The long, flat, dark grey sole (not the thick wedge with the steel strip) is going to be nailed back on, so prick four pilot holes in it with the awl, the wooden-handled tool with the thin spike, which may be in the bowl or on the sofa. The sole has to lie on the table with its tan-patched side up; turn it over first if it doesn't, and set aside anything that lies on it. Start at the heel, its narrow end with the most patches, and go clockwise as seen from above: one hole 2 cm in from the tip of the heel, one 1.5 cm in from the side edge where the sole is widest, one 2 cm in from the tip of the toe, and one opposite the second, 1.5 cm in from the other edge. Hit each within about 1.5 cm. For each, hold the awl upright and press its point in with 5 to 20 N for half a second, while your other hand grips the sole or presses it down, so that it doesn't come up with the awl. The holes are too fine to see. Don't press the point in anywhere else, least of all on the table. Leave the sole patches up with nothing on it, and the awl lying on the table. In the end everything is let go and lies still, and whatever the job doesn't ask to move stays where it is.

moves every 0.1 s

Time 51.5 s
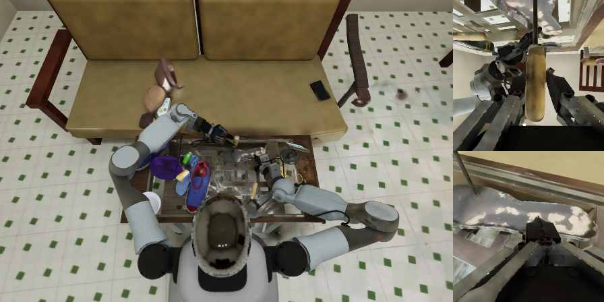C564 R540785386467551579592500538000e637709285 L518758388587539470532501595026e409702335

R502510496 L495515500500499503490
R502510496 L495514500499499503490
R502510496 L495514500499500503490
R502510496 L494514500499500503490
R502510496 L494514500499499503490
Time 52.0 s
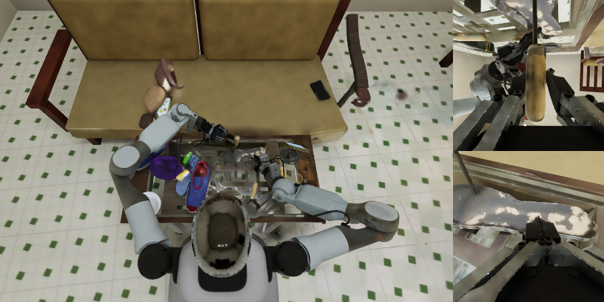C564 R540785386467551579592500538000e637709285 L518758389587539470532500595025e409702335

R502510496 L494514500
R502510496 L494514500
R502510496 L494514500
R502510496 L494514500
R502510496 L494514500
R502510496 L494514500
R502510496 L494514499
R502510496 L494514499
R502510496 L495508500
R502510496 L495502500499499502490
R502510496 L496491499500500501490
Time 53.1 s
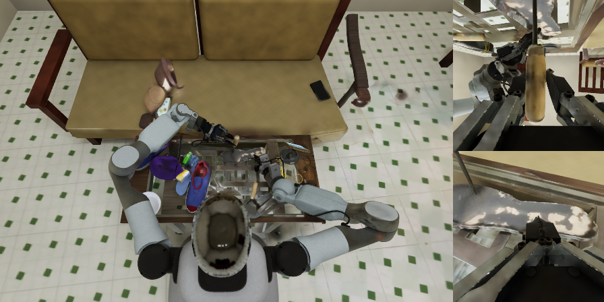C564 R540785386467551579592500538000e637709285 L517758389587540471531501595025e409700335

R502510496 L498480499
R502510496 L501478494504503503490
R502510496 L503481489507505507490
R502510496 L502492480510507513490
R502510496 L502501474513510517490
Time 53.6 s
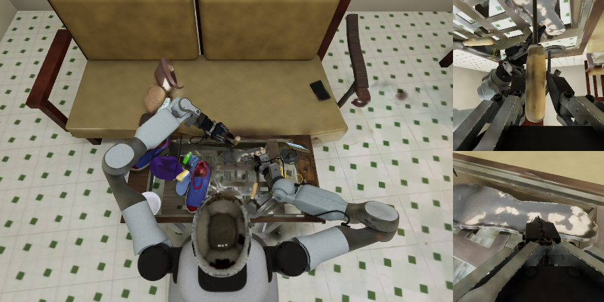C564 R540785386467551579592500538000e637709285 L516752384578556471538495592025e409689333

R502506497 L502506468515512519490
R502503497498500500500 L502509467515512519490e512453489
R501495499500500500500 L500511465515513519490e515453487
R501488501 L497514465516514520490
R500479502501501500540 L497515465516514519490
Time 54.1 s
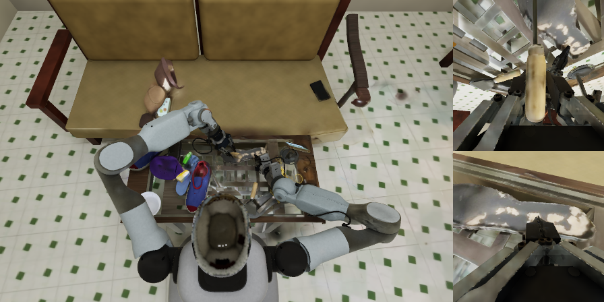C564 R541782386468552579592500538002e637709283 L515757370548585479561485578025e415668326

R499471504502500501540 L496515465515514519490
R498463503502500501540 L494517465515515519490
R499457504502500501540 L493517466516515518490
R497454502502500501540 L491518466516516517490
R499455501501500500540 L489518466516516517490
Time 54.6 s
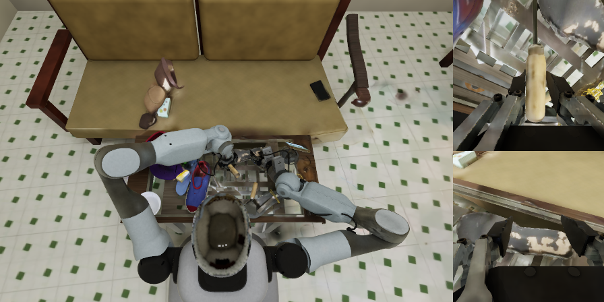C564 R541764387467551580593500538068e639706278 L511765356516599501582486555025e425652319

R498466500501499500530 L486518466516517517490
R499476501502500500517 L485518466515518517490
R500491500500500500507 L485518468514517515490e521489495
R499496500 L485518471513516513490e519494499
L489521476509512509490
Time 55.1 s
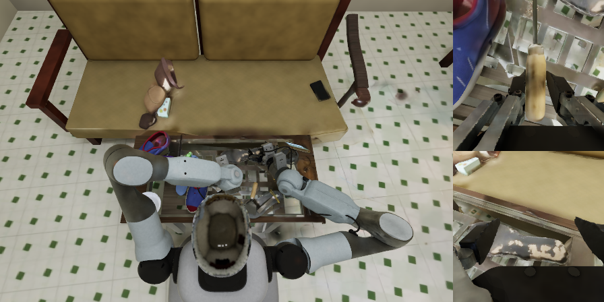C564 R540757386467550580592500538092e639705276 L503774343496596527596497528025e436644315

L492522482506509507490
L495520490503505504490
L497520494e507512515
L498515498e500513514
L499510497
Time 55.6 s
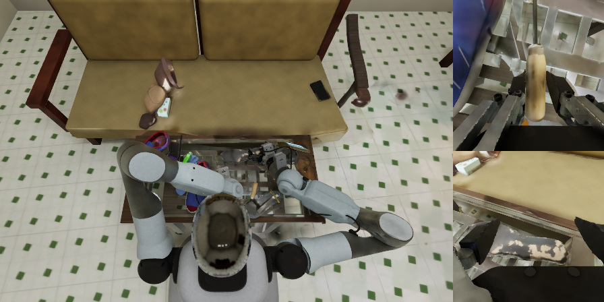C564 R540757386467550580592500538092e639705276 L501782340493594532598500521025e443647319

L500504499
L500502499
hold
hold
L500501499500500500528
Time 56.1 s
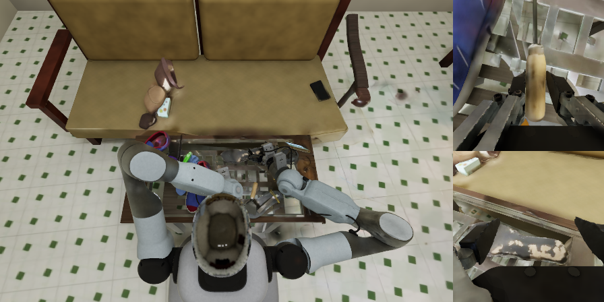C564 R540757386467550580592500538092e639705276 L501783340493594532598500521026e443647319

L500501499500500500528
L500500499500500500524
L500500499500500500510
hold
hold
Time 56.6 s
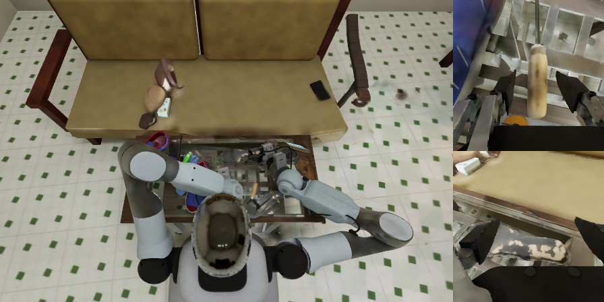C564 R540757387467550580592500538092e639705276 L501783340493594532598500522051e442647318

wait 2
L500493498
L501486498
L502468498500500500540
L501454498500500500540
L502447503501500499532
